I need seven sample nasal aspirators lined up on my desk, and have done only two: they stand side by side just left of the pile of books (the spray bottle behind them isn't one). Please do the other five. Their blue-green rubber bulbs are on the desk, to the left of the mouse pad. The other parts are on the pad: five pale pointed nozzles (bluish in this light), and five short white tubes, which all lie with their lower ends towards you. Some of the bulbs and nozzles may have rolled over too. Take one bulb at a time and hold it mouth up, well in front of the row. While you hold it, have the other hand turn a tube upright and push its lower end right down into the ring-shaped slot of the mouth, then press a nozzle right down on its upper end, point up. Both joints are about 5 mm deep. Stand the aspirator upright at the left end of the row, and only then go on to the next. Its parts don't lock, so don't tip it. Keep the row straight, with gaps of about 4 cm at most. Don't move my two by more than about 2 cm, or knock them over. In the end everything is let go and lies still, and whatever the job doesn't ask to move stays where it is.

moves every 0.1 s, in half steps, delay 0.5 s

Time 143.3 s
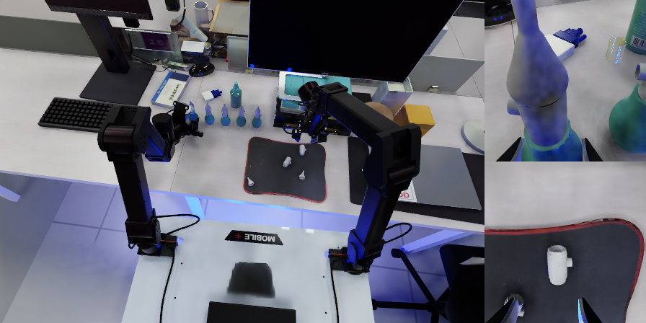C560 R554689372499600510599502488041 L454700412539533586591502458038

R506502498
R506502498
R506502498
R506502498
R506502498
R504502499
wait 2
L500500500500500500518
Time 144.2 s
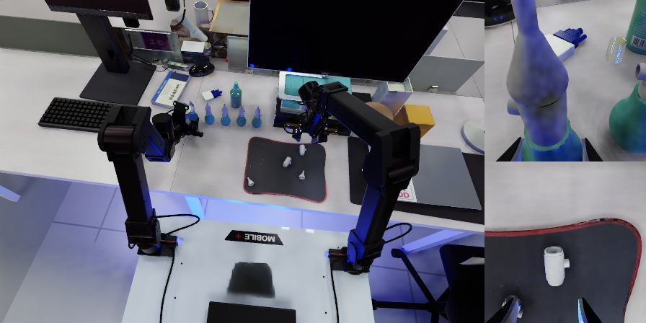C560 R555689372500600509599501486041 L454700412539533586591502458038

L500500500500500500518
L500500500500500500515
hold
hold
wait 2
L491492480
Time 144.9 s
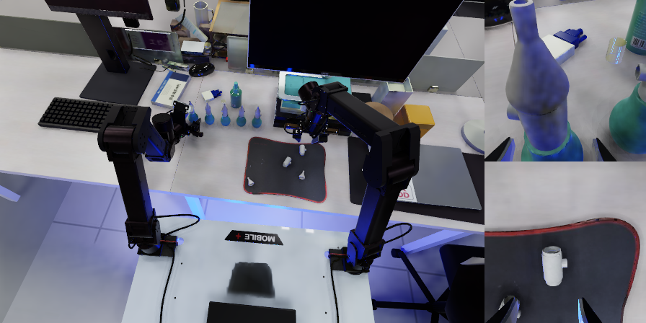C560 R555689372501600509599501486041 L454699412539533586591502458053

L482482459
L484474465490496501500
L489474478479492501500
L490488482466486501500
L487496481462484500500
L485500480458484501500
L480500479458482501500
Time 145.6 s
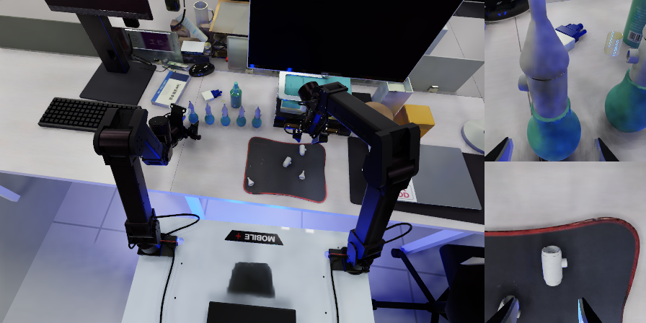C560 R555689372501600509599500486041 L452698408538534586591502459055

L479500475456482500500
L477500474456482500500
L472500473456482500500
L470500472456482500500
L469500470456482502500
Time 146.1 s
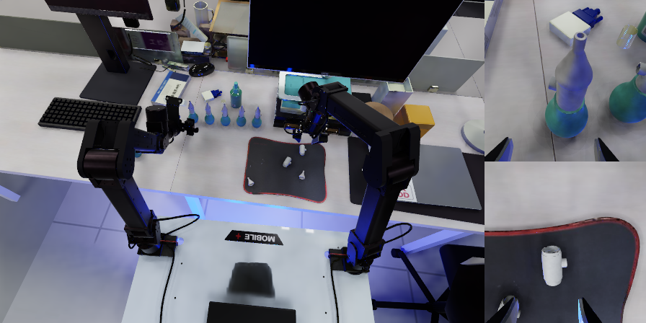C560 R555689372501600509599500486041 L448693405528555579595494471055

L469500470456482502500
L468504468456482500500
L468504466456480500500
L468502466456480500500
L468500466454482500500
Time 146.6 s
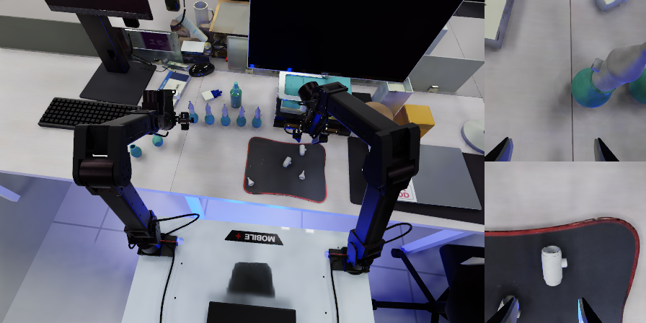C560 R555689372501600509599500486041 L442692401517577561599488488055

L470500466454482500500
L468500462454482500500
L468498462454482500500
L473496463458484501500
L484496470471488501500
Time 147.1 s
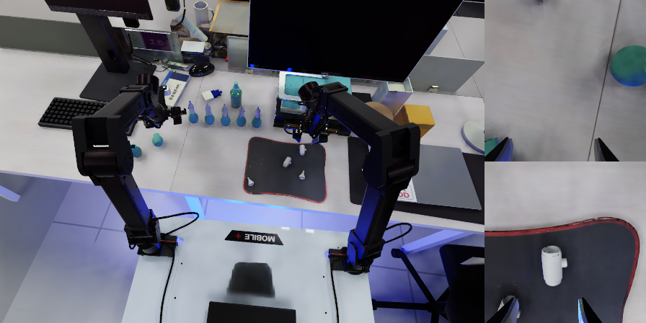C560 R555689372501600509599500486041 L434691397509593535599488507055

L487494473475490500500
L488494477475490500500
L487494475475490500500
L487494475475492500500
L488492477477492499500
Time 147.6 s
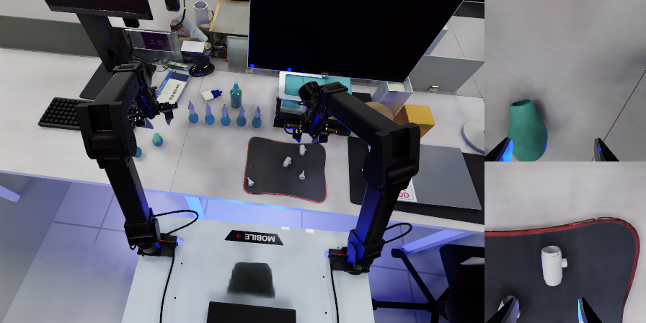C560 R555689372501600509599500486041 L426691392506600507597493524055

L490494476477492501500
L494494477481494500500
L496494482487496500500
L499494484489498499500
L499494485492498501500
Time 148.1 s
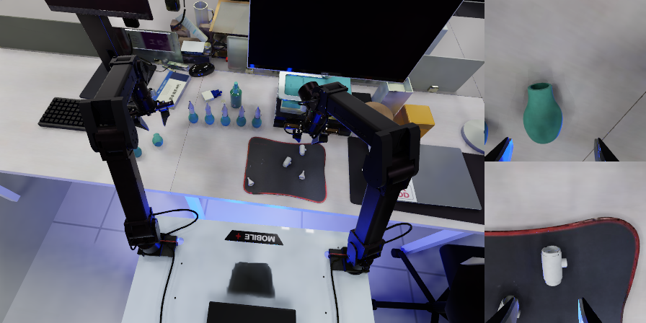C560 R555689372501600509599500486041 L423691390506600492595497531055

L500496487494500500500
L501496489
L501496489
L501496489
L501496489
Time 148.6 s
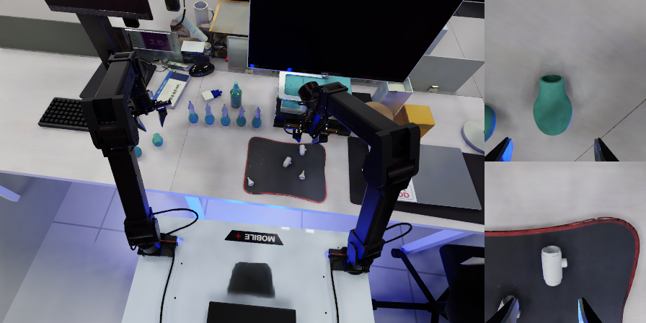C560 R555689372501600509599500486041 L421690388506599484594500535055

L501496491
L501496496
hold
hold
hold
hold
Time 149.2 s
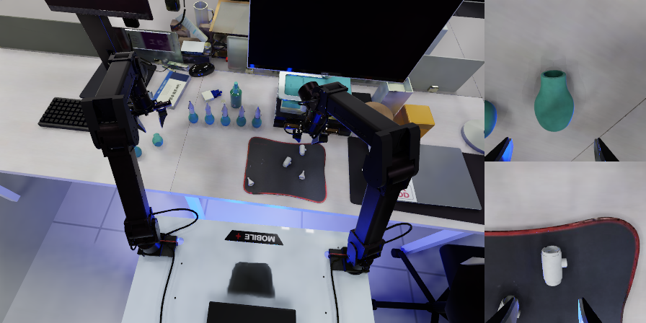C560 R555689372501600509599500486041 L421690387506598482594501535055

R501518504502498499500 L499520496488500496500
R502538506502496499500 L498540494479502492500
R501528508 L500534494483502493500
R499524509503496501500 L504524492485502492500
R499524509 L506520494485502492500
R500530506500496500500 L507528489480502492500
R498518507 L505518490487502492500
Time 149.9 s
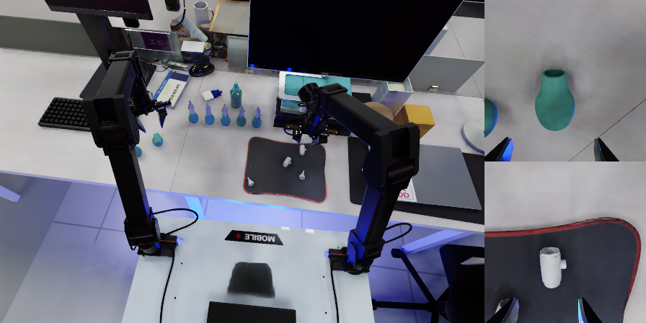C560 R555692372501600508599500487041 L421692387507597478594502535055

R497514505 L504512492494502496500
R497512505 L504510494
R497514505 L504514494
R497514505 L503514497
R497512505 L503512497
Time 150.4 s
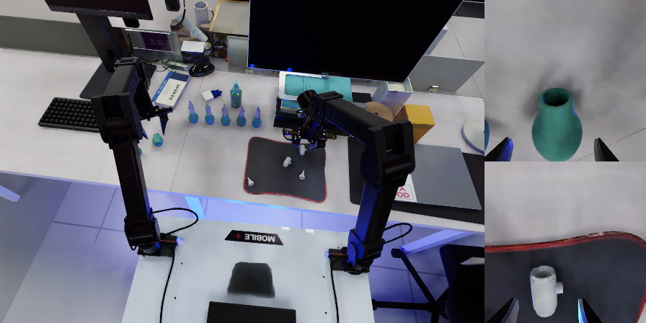C560 R556699372501600508599499489041 L421699386511593464594502534055

R499512504 L503510497
R499508504 L504504499
R497506503 L504498501
R497502503 L504496501
L504496499
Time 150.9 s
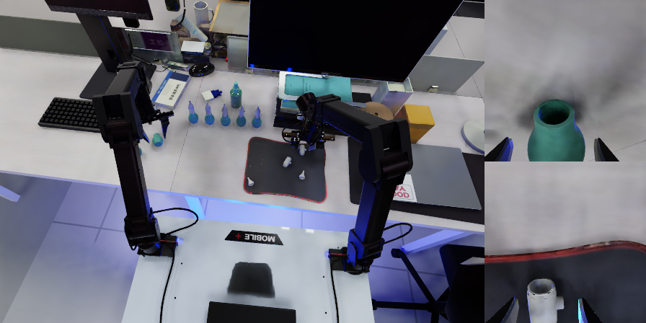C560 R556702373501600508599499489041 L421703384511592462594502533055

L504496499
L503496501
L503494501
L503494501
L503496501
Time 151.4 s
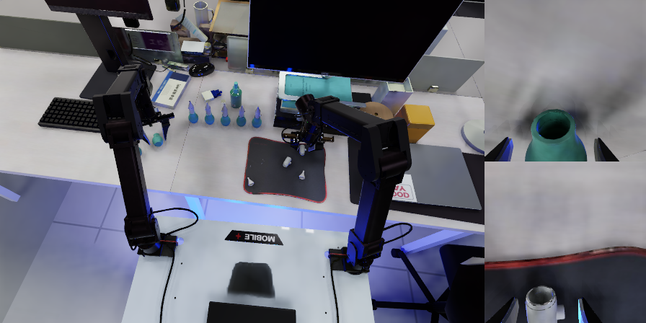C560 R556703373501600508599500489041 L421705383511592462594502533055

L503494501
L503494501
L503496501
L503496501
L503494501
L503494501
R500500500501500502460 L503496501501500497460
R500500500501500502460 L503496501501500497460
R500500500500500500474 L504496501501500497460
R500500500500500500478 L504496499501500497464
R502498499502500499478 L504496499499500498464
R502498499500500500478 L504496499499500498464
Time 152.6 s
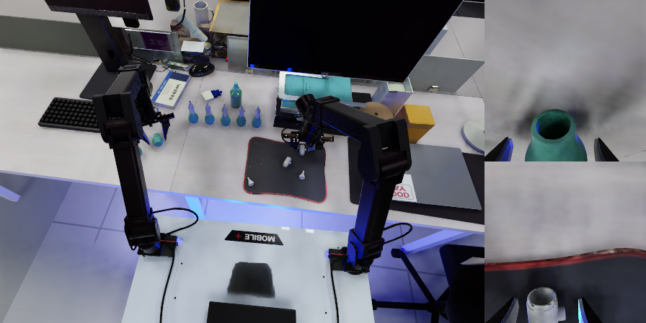C560 R556703373501600509599500490034 L421705383511592462594502533048

R498484501512488504490 L506480500514508491490
R496468499523478511490 L508468497525516486490
R488454502528472516490 L513458502536522482490
R482448508531472517490 L518462503538524481490
R476450504531472517490 L526468502535524480490
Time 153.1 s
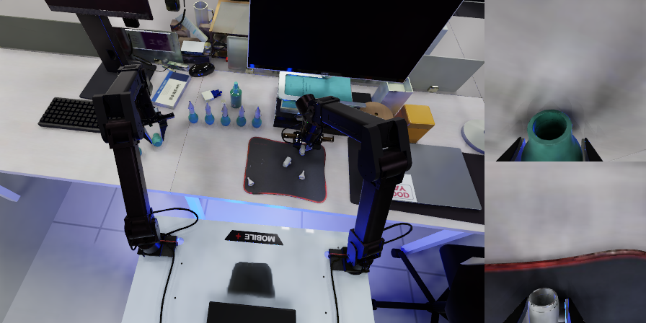C560 R556704374500600509599501489023 L422704384511592463594502533038

R472450499531470517490 L532470500535524480490
R468448500531470517490 L535470499537524479490
R466448499531470517490 L539470498538526481490
R461448498531470517490 L544472498538526481490
R456446495531470517490 L547474497537524479490
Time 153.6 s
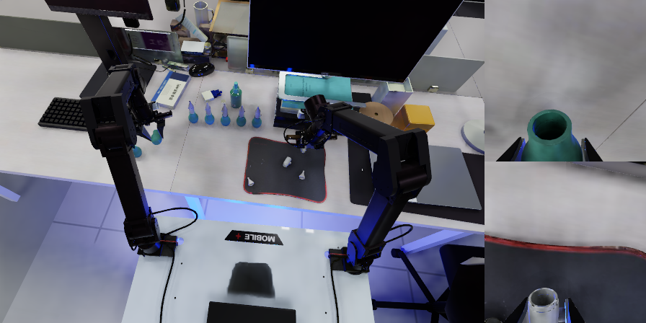C560 R555697373488596524599510507023 L424697382518596480597486519038

R454444494532470519490 L551474496539524479490
R451444493532470519490 L553474495539526479490
R449446492533470518490 L557474494539526479490
R446446490533470518490 L561476493539526479490
R444444491532470519490 L563474492539526479490
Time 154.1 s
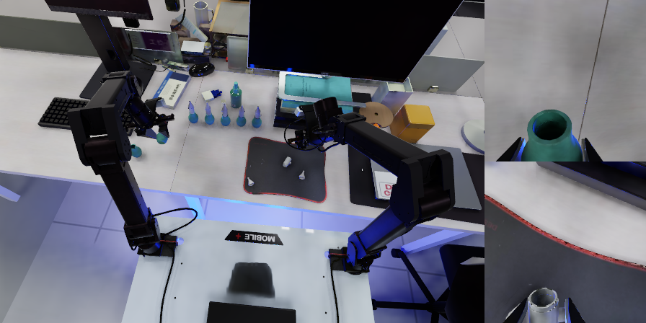C560 R548686371469586540593519533023 L432691380530595500595470496038

R444442489532470519490 L565474491539524479490
R443444487533470518490 L565474491539524479490
R442446485533470518490 L566474491539526479490
R442446485533470518490 L566474491541526478490
R442446485532470519490 L568472488541526478490
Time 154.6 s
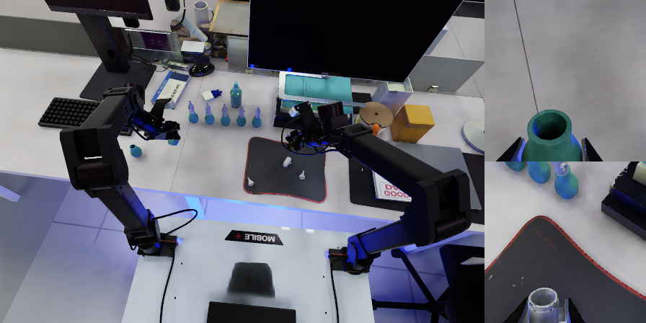C560 R538676369447570549580520557023 L445686376545587519587461470038

R442446485532470519490 L568470488541526478490
R442448483533470518490 L568470488541526476490
R442454483533470518490 L565470487539524477490
R444458483532470519490 L565468487539524477490
R446460482532470521490 L565466487541524478490
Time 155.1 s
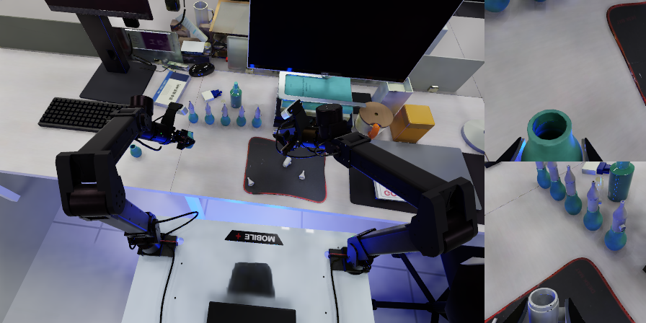C560 R526667366428550548562515577023 L459682371561573531574461445038

R446462482534470520490 L565466485541526478490
R448466482533470518490 L562464484541526476490
R449468481533470518490 L561462482541526476490
R452472482533470518490 L560462482539524477490
R456474483532474519490 L552464485535522480490
